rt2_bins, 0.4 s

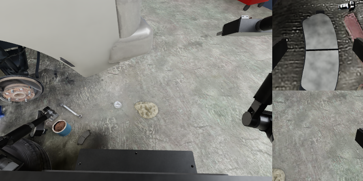R 719 -420 666, 76 0 -65, 0 -100 0, 82. L 448 747 43, -21 60 -77, 95 32 -1, 66. Base. Camera 149 -2 1003, 58 1 -81, 2 -100 0

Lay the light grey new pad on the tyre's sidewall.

0 128 128 128 128 128 128 0 128 127 121 127 128 128 49 128 128 128
